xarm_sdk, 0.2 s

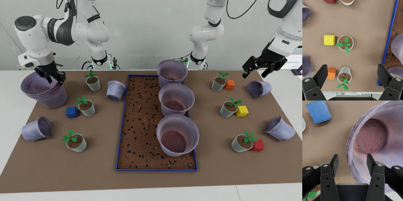R 425 -535 185, -4 -17 -98, -18 -97 18, 55. L 553 437 340, -1 -3 -100, 3 -100 3, 88. Camera 1003 -44 802, -58 4 -81, 4 100 2
right.set_servo_cartesian([425.0, -535.1, 185.2, 169.8, 0.4, -10.6])
right.set_gripper_position(529)
left.set_servo_cartesian([553.4, 437.1, 339.7, 178.0, 0.7, 1.9])
left.set_gripper_position(850)

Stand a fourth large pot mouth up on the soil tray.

right.set_servo_cartesian([425.0, -533.9, 187.1, 169.8, 0.3, -10.6])
right.set_gripper_position(525)
